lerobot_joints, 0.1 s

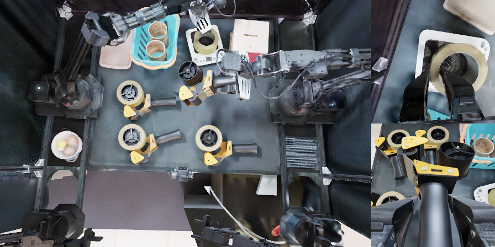R joints 2 -28 32 -3 44 5, -11 -113 262, 0 66 -75, 100 -1 0, 44. L joints 31 45 -38 -3 63 5, 311 -67 86, 14 -31 -94, -90 -43 1, 19. Camera -280 -4 959, 18 0 -98, 3 -100 0
{"right_j1.pos": 2.0, "right_j2.pos": -28.3, "right_j3.pos": 31.8, "right_j4.pos": -3.0, "right_j5.pos": 43.8, "right_j6.pos": 5.1, "right_grip.pos": 67, "left_j1.pos": 31.3, "left_j2.pos": 44.8, "left_j3.pos": -37.6, "left_j4.pos": -2.6, "left_j5.pos": 62.7, "left_j6.pos": 5.0, "left_grip.pos": 29}

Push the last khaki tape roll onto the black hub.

{"right_j1.pos": 2.3, "right_j2.pos": -26.8, "right_j3.pos": 36.4, "right_j4.pos": -7.9, "right_j5.pos": 32.6, "right_j6.pos": 9.1, "right_grip.pos": 52, "left_j1.pos": 31.2, "left_j2.pos": 43.4, "left_j3.pos": -41.7, "left_j4.pos": -2.6, "left_j5.pos": 68.3, "left_j6.pos": 4.7, "left_grip.pos": 0}
